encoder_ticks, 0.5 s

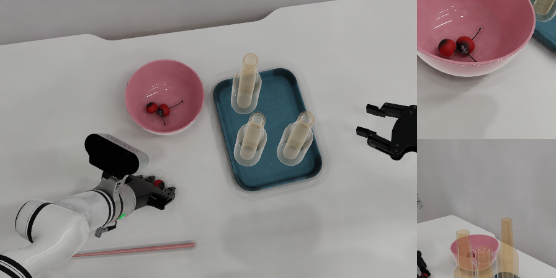R joints 45 77 -56 49 -86 -94 21, 374 -253 194, 58 75 -31, 79 -61 0, 35. L joints -30 -99 -49 -69 -63 38 191, 373 104 20, 29 -42 -86, -65 -75 15, 38. Camera 120 57 1033, 31 -6 -95, -18 -98 0
2558,2924,1416,2606,1070,978,2290,35,1708,923,1493,1267,1327,2475,4216,38

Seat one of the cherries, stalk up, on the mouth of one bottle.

2558,2924,1416,2606,1070,978,2290,34,1409,873,1422,1709,1053,2759,4480,38
